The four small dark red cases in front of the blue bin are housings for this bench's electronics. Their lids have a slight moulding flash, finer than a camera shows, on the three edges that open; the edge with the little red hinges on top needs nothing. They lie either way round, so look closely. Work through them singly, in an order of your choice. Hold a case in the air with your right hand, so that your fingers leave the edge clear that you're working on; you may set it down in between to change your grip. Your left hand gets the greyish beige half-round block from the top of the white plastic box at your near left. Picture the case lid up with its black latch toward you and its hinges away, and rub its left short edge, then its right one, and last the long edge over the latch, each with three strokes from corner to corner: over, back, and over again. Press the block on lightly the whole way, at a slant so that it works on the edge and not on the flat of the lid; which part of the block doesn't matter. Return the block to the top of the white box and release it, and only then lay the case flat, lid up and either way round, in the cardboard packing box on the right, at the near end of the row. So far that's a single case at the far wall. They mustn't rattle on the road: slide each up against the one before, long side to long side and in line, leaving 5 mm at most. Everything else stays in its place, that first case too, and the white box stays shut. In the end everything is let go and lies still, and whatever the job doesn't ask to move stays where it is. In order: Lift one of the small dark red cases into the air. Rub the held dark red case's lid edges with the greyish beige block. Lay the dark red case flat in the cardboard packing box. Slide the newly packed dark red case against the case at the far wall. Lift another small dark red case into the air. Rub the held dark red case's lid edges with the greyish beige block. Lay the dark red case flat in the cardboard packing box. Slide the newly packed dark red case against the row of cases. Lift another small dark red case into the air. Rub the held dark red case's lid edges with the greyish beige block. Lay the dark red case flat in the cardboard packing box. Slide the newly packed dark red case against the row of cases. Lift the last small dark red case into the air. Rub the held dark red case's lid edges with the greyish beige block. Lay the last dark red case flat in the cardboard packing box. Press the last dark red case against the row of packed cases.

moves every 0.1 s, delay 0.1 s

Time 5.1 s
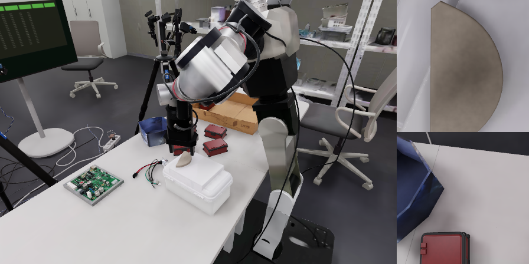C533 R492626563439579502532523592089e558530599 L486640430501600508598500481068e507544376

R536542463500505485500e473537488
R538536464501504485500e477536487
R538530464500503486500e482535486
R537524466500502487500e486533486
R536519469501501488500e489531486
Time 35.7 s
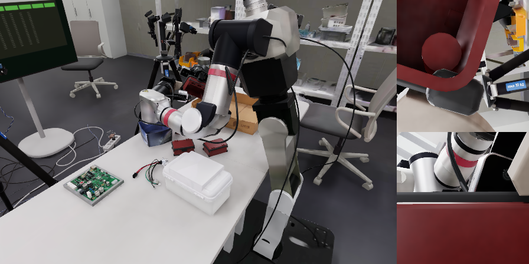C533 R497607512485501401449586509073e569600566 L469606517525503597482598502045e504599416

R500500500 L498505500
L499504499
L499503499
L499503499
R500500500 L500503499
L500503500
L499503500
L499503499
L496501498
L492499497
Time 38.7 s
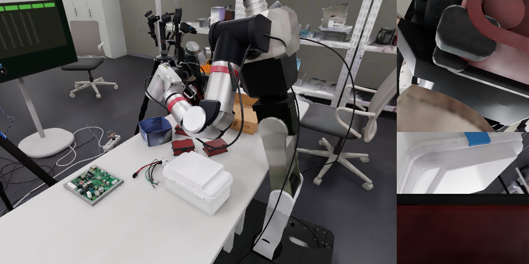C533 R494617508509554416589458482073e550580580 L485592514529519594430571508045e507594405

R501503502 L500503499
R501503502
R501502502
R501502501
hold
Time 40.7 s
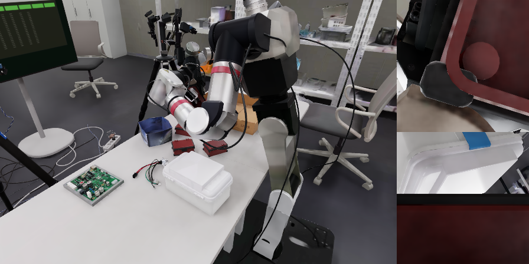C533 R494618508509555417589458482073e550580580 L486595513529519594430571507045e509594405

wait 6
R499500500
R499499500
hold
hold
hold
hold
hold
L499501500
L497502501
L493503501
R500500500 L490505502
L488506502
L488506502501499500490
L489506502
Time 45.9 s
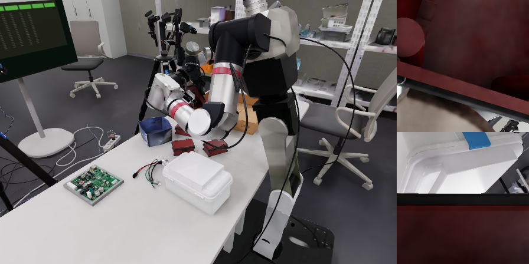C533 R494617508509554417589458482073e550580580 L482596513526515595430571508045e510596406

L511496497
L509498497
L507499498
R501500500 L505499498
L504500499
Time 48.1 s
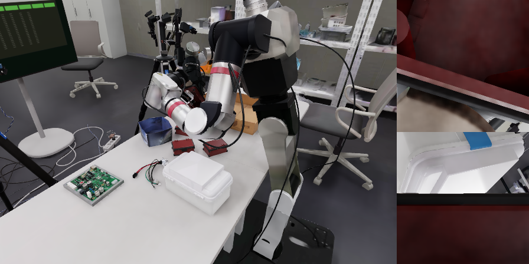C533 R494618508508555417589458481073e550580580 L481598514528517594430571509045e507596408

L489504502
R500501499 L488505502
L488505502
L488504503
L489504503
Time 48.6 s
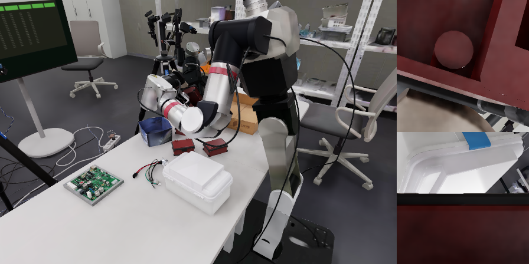C533 R494618508509554417589458482073e550580580 L476600515528517594430571508045e504596410

L489504503
R500500501 L489504502
L489504502
L491503502
L493502501
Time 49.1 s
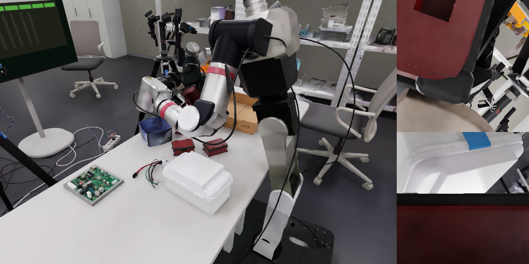C533 R494618508509554417589458482073e550580580 L471602516528517594430571508045e502596412

L496501501
L497500501
L498500500
L498500500
L498500500
L498500500
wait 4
L497497499
L495494499
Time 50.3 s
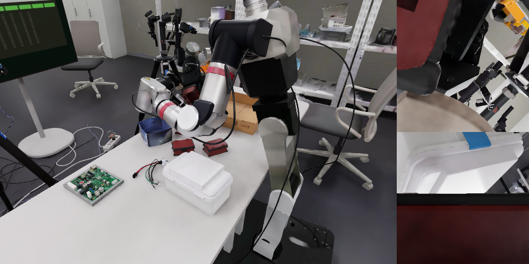C533 R494618508509554417589458482073e551580580 L470603516528517595430571508045e501596413

R504509502501498503490 L492488497
R508517505502496506490 L489483495
R515533510505493509490 L489485495
R520543513506491513490 L491489496500500499490
R527555516507487514490 L489498493495498497490
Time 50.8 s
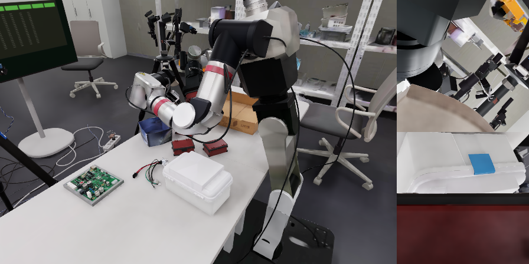C533 R498627511508559420595470488073e554582580 L465597514528517595430571508045e497593412

R530562518508483515490 L486504490490497495490
R530564518507482513490 L477510483483494492490
R529561517506482511490 L469514477478491490490
R524553513505485508490 L462518472474487490490
R519547510504488506490 L459520469472483489490
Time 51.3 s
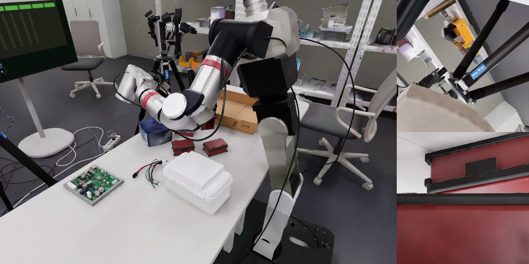C533 R512657521515571431598496518073e560588578 L453602505521540589443579478045e490585406

R511534505502493503490 L464516473478483492490
R507525502501497500490 L471512478483485495490
R502514500 L482509486489490497490
R501508500 L489504492494494499490
R501504500 L496502497497497499490
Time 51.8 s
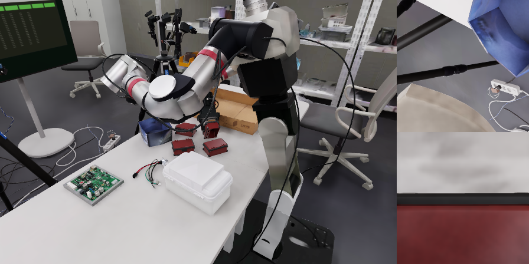C533 R516671523518573434596500527073e559592573 L439610493506565575463572441045e483573401

R501502500
hold
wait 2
R500502499
R500503499
R500503500
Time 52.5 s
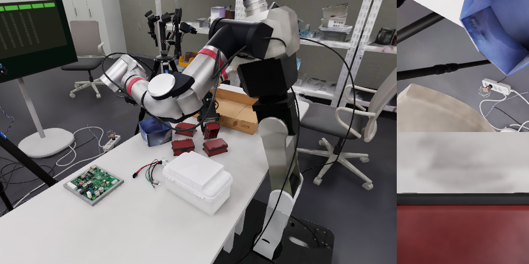C533 R516672523518573435596500527073e559592572 L438610492505567574465571439045e482572401

R500503500
R500503500
R500503500
R500503500
R500503499
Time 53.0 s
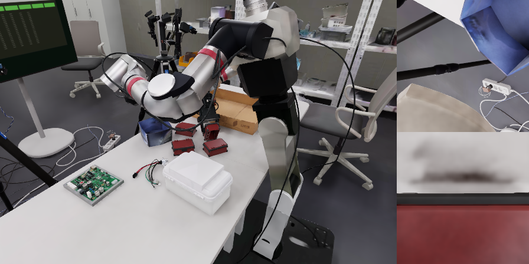C533 R516673523518573435596500527073e558593571 L438610492505567574465571439045e482572401

R500502500
R500503500
R500503500
R500503500
R500500500
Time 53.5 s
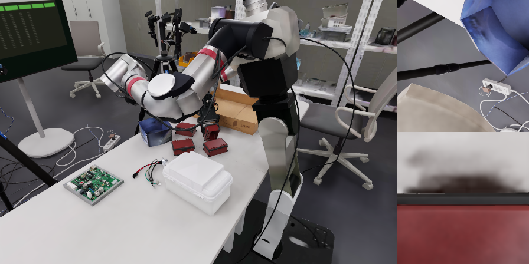C533 R516674523518573434596500527073e558593570 L438610492505567574465571439045e482572401

hold
hold
hold
hold
R500501502500500500508
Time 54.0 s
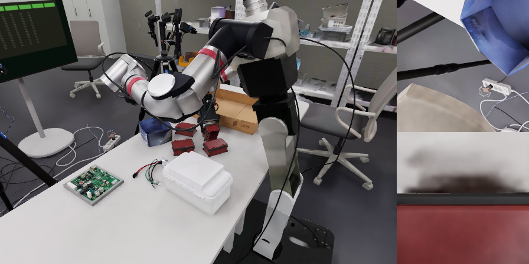C533 R516674523518573435596500527073e558593570 L438610492505567574465571439045e482572401

R500501502
R499502505
R498502508502500500500
R498504510
R497504511503500501500
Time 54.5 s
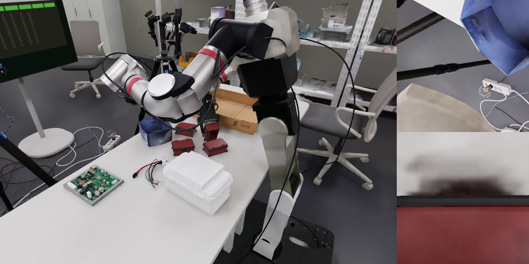C533 R515675524518574435596500527073e557593570 L438610492505567574465571439045e482572401

R497504511
R497505511503500501500
R498505510
R498505509502500500500
R498504507502501500500
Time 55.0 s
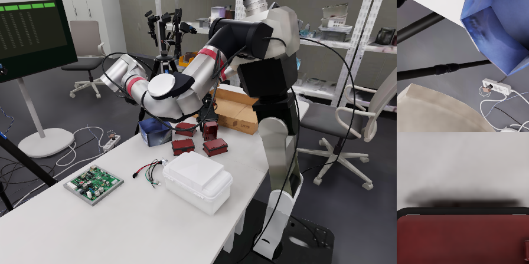C533 R514677529517576438596500527073e556592570 L438610492505567574465571439045e482572401

R498503505
R498502504501500500515
R499501502501500500515
R499500499500499501509
hold
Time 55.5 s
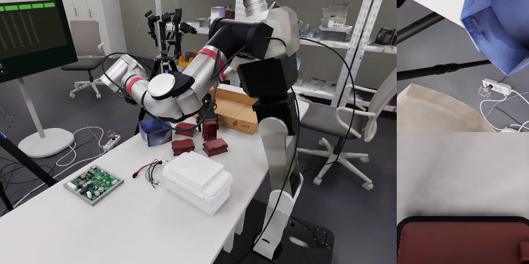C533 R514678531517578439597499526086e555592570 L438610492505567574465571439045e482572401

R500499500501500500500
R500499500502500500500
R500497499509500503500
R501495498516500504500
R502493495524499507500
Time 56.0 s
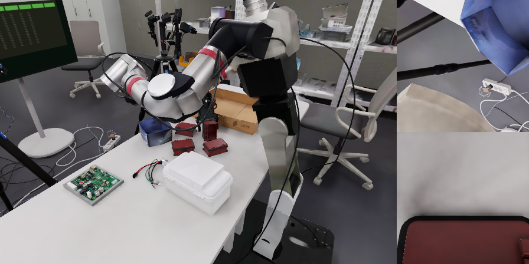C533 R513677531515584447597499526087e557591573 L438610492505567574465571439045e482572401

R502493494531499509500
R501496492529498509500
R501500493526497508500
R500501495518498505500
R499500494510499503500
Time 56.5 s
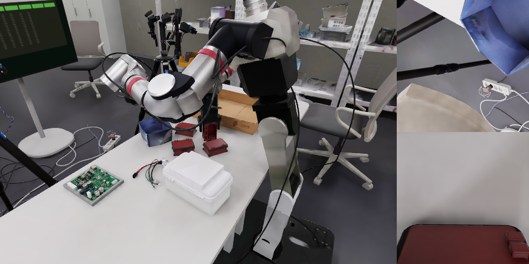C533 R514677530503600494597499526087e558589575 L438610492505567574465571439045e482572401

R499500499505500502500
R500499497
R500498498
R500498498
hold
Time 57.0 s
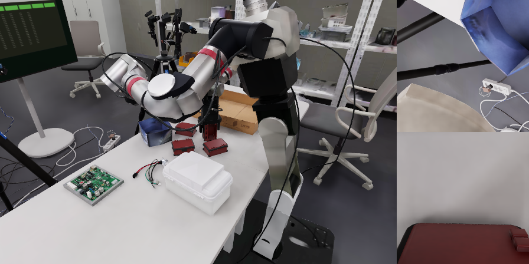C533 R514677529501600500596499527087e556590572 L438610492505567574465571439045e482572401

hold
R500501501
R500502501
R500502501500501500500
R500503501
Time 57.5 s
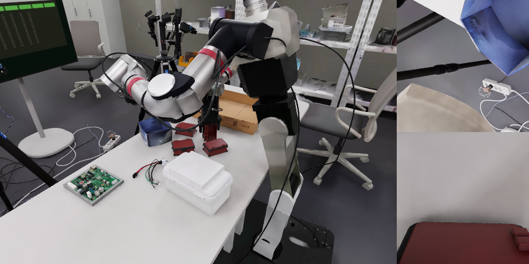C533 R514677529500600500596500526087e556590572 L438610492505567574465571439045e482572401

R499503501
R500500500
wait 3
R500501500
R500502500
R500502500500500500460
R500502500500500500460
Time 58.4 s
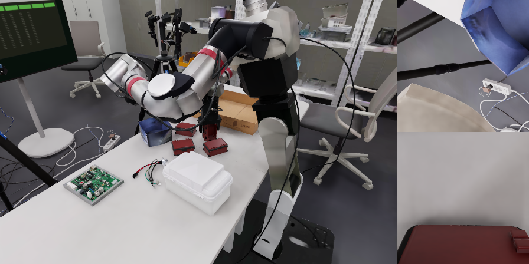C533 R514677529500600500597500526080e556591572 L438610492505567574465571439045e482572401

R500502500500500500460
R500501500500500500460
R500501500500500500460
R500501500500500500460
hold
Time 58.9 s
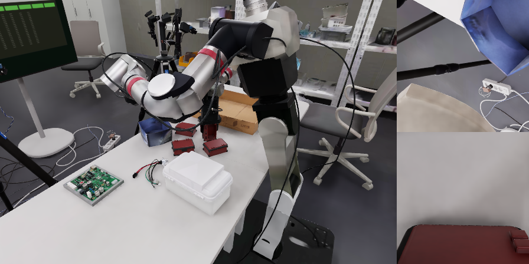C533 R514677529500600500597500526072e556590573 L438610492505567574465571439045e482572401

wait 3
R500494500
R500487500
R497470497499499502490
R493457494498499504490
R483454484494498511490 L501501501
R476455476490496517490 L501502501
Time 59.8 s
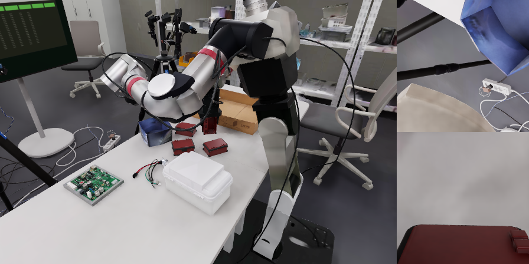C533 R513664527496600498596505527072e557588577 L438610492505567574465571439045e482572401

R468454465486494524490 L507508502
R462453458483492529490 L512513504
R461452455482490530490 L521522506
R461452457482489529490 L525527507
R468460464485490523490 L527527505
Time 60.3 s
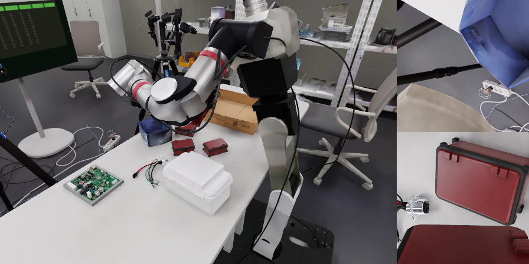C533 R494639507454582466577556530072e562587580 L444616495504567574464571439045e485575400

R474468471488492519490 L525523503
R483480481492495512490 L520517499
R491490491496497505490 L516512496
R496496496 L509507497
R498497498 L506504498
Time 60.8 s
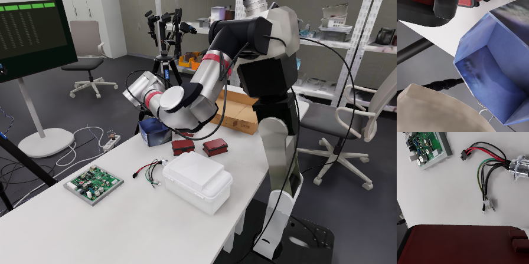C533 R485628496441563449558577527072e563589578 L454625495505567574465571439045e492579398

R499498499 L502501499
R498499499
R498499499
R499498499
R499498499
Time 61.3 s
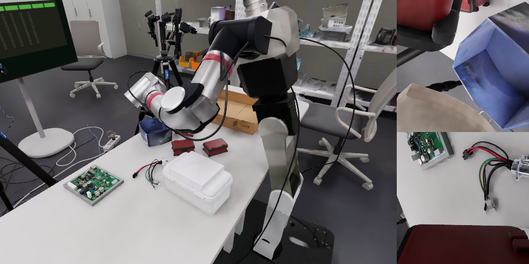C533 R485628496441562449558577527072e563589578 L455626495505567574465571439045e492579398

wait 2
L501502500500501500490
L502504500500502500490
L502504500499502499490
L501504501
L501503501
L502502499
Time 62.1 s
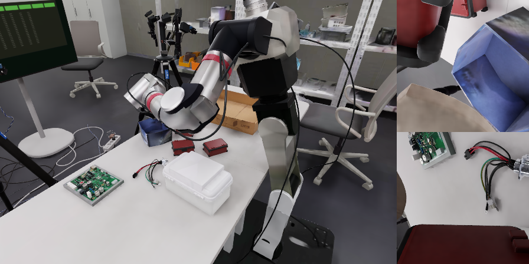C533 R484627496441562448558577527072e563589578 L455627495507567574463571439045e492580398

L502501499
L502501499
L502500499
L502500499
L502501499
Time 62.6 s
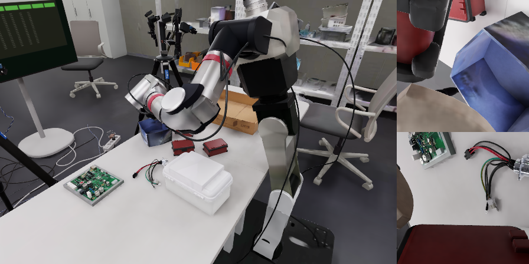C533 R484627496441562448558577527072e563589578 L456628494507567574464571439045e493580398

L502501499
hold
L502500500
L502501499
L502501499
